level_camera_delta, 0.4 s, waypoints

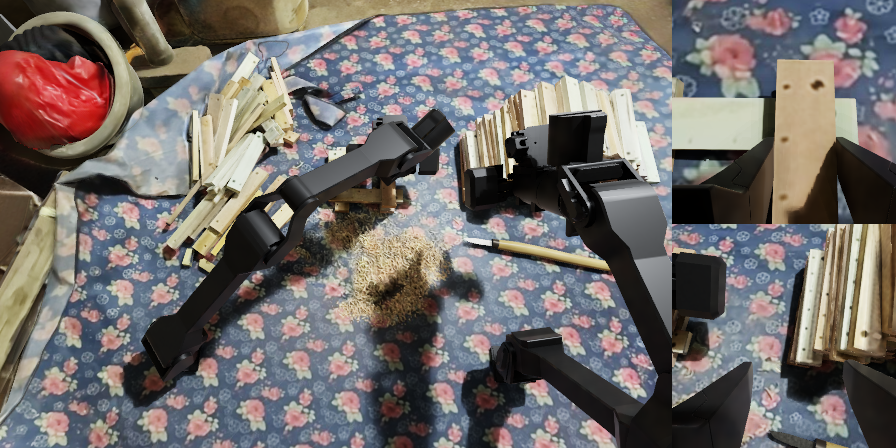R 276 579 323, -9 79 61, 99 0 14, 45. L 103 736 454, 0 84 54, 100 1 0, 26. Camera 781, -1 93 38, 100 1 0

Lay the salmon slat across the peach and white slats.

R500500500500500500501 L500504500500500500519
